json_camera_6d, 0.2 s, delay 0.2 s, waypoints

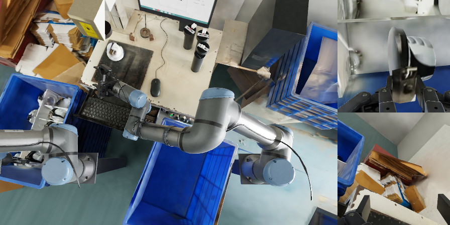R -382 -189 867, -82 -43 37, 26 -86 -43, 88. L -920 311 1086, 18 35 92, 96 13 -24, 31. Camera 979, 0 -24 -97
{"right": {"position": [-0.382, -0.189, 0.867], "rotation": [-0.504, 0.263, -0.823, 0.259, -0.863, -0.435], "gripper": 0.088}, "left": {"position": [-0.920, 0.311, 1.086], "rotation": [0.209, -0.926, 0.316, 0.961, 0.135, -0.240], "gripper": 0.031}}

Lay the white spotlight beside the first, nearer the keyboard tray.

{"right": {"position": [-0.404, -0.128, 0.821], "rotation": [-0.325, 0.617, -0.717, 0.023, -0.753, -0.658], "gripper": 0.088}, "left": {"position": [-0.902, 0.266, 0.979], "rotation": [0.196, -0.927, 0.319, 0.964, 0.123, -0.235], "gripper": 0.001}}
